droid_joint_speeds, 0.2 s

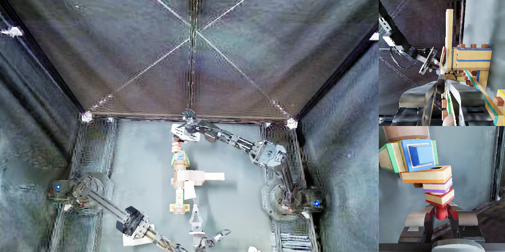R joints -31 29 -18 16 51 60, 253 64 134, 5 50 -87, 10 86 50, 14. L joints -28 65 -51 81 118 -17, -69 -38 140, 100 0 -1, -1 -1 -100, 10. Camera -220 6 1246, 44 0 -90, 3 -100 2

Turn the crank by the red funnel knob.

[0.00, 0.00, 0.00, 0.00, 0.00, 0.00, 1.00, 0.01, -0.02, 0.04, -0.01, -0.01, -0.02, 1.00]
